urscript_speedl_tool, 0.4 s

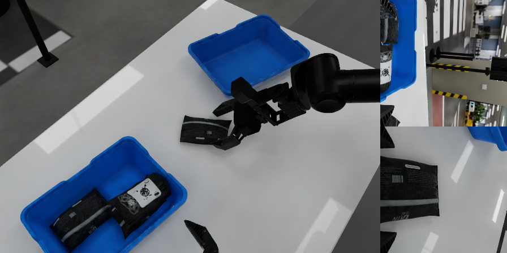R 50 822 549, -76 65 7, 9 0 100, 100. L -62 623 200, -54 19 82, 82 -8 56, 100. Camera 833, 0 82 57, 100 0 0

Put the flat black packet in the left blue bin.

speedl(in_tool([0.000, -0.002, 0.001, -0.01, 0.00, 0.00]), a=5) # right
rq_move(151) # right
speedl(in_tool([0.000, 0.000, 0.000, 0.00, 0.00, 0.00]), a=5) # left
rq_move(0) # left
